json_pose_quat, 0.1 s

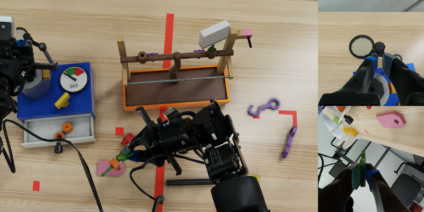R 228 62 100, -19 83 -52, -62 -51 -60, 4. L 422 278 188, 82 1 -58, 1 -100 0, 7. Camera 54 -15 910, 33 2 -94, 6 -100 0
{"right": {"position": [0.228, 0.062, 0.100], "rotation": [0.427, -0.836, 0.246, 0.241], "gripper": 0.004}, "left": {"position": [0.422, 0.278, 0.188], "rotation": [0.005, -0.888, -0.005, -0.460], "gripper": 0.007}}

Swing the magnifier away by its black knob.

{"right": {"gripper": 0.000}, "left": {"position": [0.418, 0.277, 0.192], "rotation": [0.003, -0.887, -0.004, -0.461]}}
